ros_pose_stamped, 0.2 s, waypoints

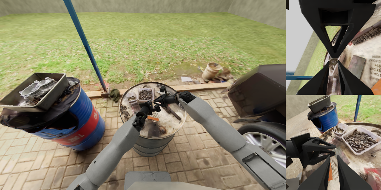R 575 -36 146, 22 83 -51, 88 -40 -26, 19. L 581 2 126, 87 -41 -28, -45 -39 -81, 23. Base. Head 0 50. Camera 159 59 720, 64 0 -77, 0 -100 0
right_pose: {position: {x: 0.5754, y: -0.0357, z: 0.1456}, orientation: {x: -0.762, y: -0.418, z: -0.343, w: 0.356}}
right_gripper: {position: 0.0195}
left_pose: {position: {x: 0.5808, y: 0.0018, z: 0.1261}, orientation: {x: -0.602, y: 0.528, z: -0.576, w: 0.165}}
left_gripper: {position: 0.0232}
base: {forward: 0.0000, left: 0.0000, turn_left: 0.000}
head: {pan: 0.000, tilt: 0.874}

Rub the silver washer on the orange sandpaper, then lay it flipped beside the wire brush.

right_pose: {position: {x: 0.5783, y: -0.0366, z: 0.1445}, orientation: {x: -0.763, y: -0.417, z: -0.343, w: 0.354}}
right_gripper: {position: 0.0198}
left_pose: {position: {x: 0.5770, y: 0.0004, z: 0.1186}, orientation: {x: -0.597, y: 0.525, z: -0.584, w: 0.164}}
left_gripper: {position: 0.0000}
base: {forward: -0.0001, left: 0.0000, turn_left: 0.001}
